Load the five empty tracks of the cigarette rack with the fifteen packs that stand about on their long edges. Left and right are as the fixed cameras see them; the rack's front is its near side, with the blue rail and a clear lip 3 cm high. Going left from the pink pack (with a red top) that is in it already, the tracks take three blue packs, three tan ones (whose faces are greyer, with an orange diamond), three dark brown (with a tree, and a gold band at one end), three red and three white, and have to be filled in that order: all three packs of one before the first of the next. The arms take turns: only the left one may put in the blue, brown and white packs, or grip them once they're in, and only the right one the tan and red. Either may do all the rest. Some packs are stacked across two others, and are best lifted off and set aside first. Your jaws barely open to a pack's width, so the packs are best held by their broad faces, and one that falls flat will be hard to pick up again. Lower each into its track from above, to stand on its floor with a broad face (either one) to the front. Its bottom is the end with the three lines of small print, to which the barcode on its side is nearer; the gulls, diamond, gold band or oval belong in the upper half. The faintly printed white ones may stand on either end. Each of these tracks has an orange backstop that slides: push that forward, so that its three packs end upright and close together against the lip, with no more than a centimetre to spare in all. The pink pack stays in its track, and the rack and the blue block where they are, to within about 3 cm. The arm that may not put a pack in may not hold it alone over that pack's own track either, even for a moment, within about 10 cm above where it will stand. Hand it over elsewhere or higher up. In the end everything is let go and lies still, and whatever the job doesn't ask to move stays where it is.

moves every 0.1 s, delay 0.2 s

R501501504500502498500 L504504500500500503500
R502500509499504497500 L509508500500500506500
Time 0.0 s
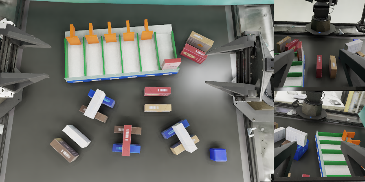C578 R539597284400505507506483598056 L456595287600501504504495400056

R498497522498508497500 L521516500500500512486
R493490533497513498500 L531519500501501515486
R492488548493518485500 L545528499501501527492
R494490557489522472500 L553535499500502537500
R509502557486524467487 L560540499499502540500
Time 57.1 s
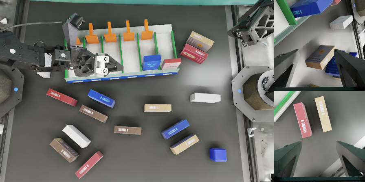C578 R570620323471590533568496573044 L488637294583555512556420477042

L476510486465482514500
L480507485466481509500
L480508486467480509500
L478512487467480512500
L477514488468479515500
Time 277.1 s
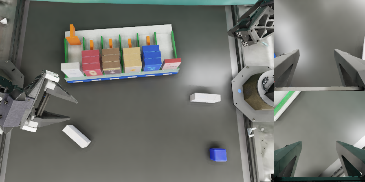C578 R569620323471590532568496573043 L460632264582552475457527414042

L469542477484513510500
L480535484487507509500
L489528490491503508500
L496519495495500505500
L499514498497499503500
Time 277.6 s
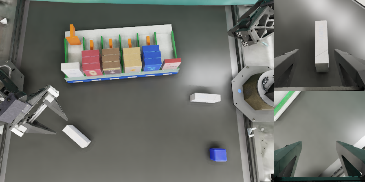C578 R569620323471590532568496573043 L449648253570549448438505422042

L500508499
L499505500
L498504500
L498504499
L498504499
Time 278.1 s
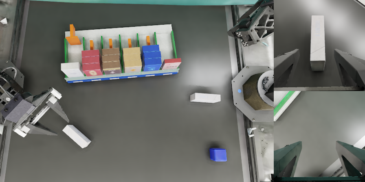C578 R569620323471590532568496573043 L449651252569549447438501421042

L498504499
L498504500
L499502500
hold
hold
hold
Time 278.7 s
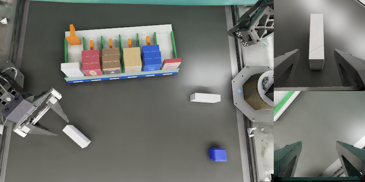C578 R569620323471590532568496573043 L448652252569549446438500421042

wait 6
L502509499
L503519498
L505527496
L507528494
L508522494
L508515495
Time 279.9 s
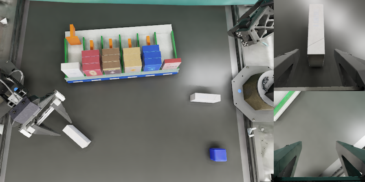C578 R569620323471590532568496573043 L449660252568550446438500422042

L506506497
L505501498
L504498499
L503497498
L503497498
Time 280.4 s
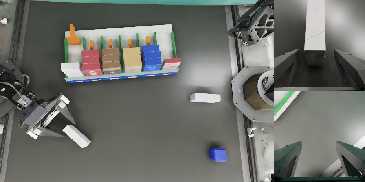C578 R569620323471590532568496573043 L450665251568550447439499421042

L503497498
L502497499
hold
L501498500
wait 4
L501500500500500500468
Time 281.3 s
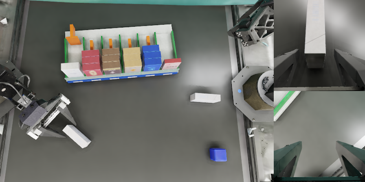C578 R569620323471590532568496573043 L450665250568550446438500421042

L500500500500500500468
L500501500500500500480
L499501500500500500491
L499501500500500501491
L499501500500500501491
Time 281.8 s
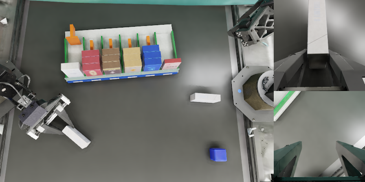C578 R569620323471590532568496573043 L451664250568549446438500421019

L499497500
L500492500
L500482501
L501474501501500499490
L508463510507497495490
